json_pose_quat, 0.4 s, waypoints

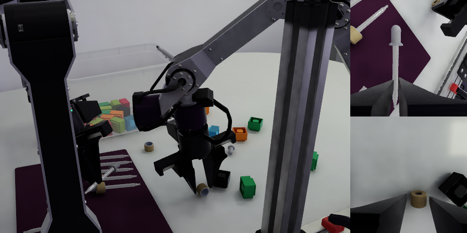R 212 -6 24, -1 -17 -98, -2 -98 17, 29. L 244 196 85, -39 -28 -88, -70 -52 48, 5. Camera -355 355 518, 79 -42 -46, -47 -88 0
{"right": {"position": [0.212, -0.006, 0.024], "rotation": [0.088, 0.996, -0.012, -0.003], "gripper": 0.029}, "left": {"position": [0.244, 0.196, 0.085], "rotation": [0.220, 0.865, -0.436, -0.115], "gripper": 0.005}}

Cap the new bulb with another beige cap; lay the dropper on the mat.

{"right": {"position": [0.211, -0.008, 0.019], "rotation": [0.088, 0.996, -0.007, -0.004], "gripper": 0.000}, "left": {"gripper": 0.000}}
